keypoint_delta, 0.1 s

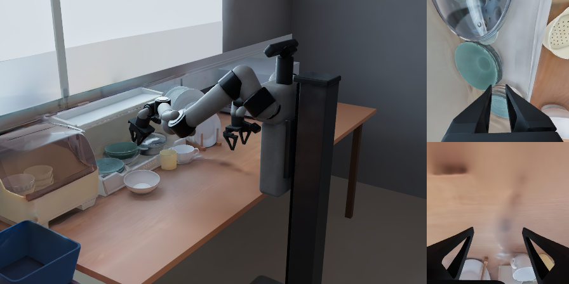R 109 762 2053, 3 100 -3, -59 0 -81, 89. L -328 731 2013, -31 92 23, 75 39 -54, 26. Base. Camera 858, 0 34 94, 100 0 0

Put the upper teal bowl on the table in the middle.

L498502500499501501493495505 B500500500
